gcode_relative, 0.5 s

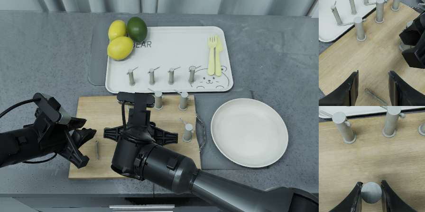R 304 64 89, 58 2 -81, -2 -100 -4, 19. L 278 182 140, 54 -52 -66, -70 -72 -1, 29. Camera 5 11 705, 51 2 -86, 3 -100 -1

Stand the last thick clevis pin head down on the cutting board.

T1 G91 G1 X-5.2 Y2.4 Z-15.9 A-1.1 B0.2 C-0.9 S0.0
T2 G91 G1 X0.0 Y0.0 Z0.0 A0.0 B0.0 C0.0 S28.9
